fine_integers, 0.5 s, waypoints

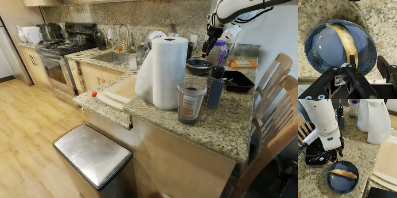R 759 -208 137, 27 -6 -96, -21 97 -12, 43. Camera 261 574 377, 69 -49 -53, -59 -80 -2
75943,-20799,13722,-3228,28519,-1303,4269

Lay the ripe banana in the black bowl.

76162,-20930,13996,-3240,28502,-1305,4256
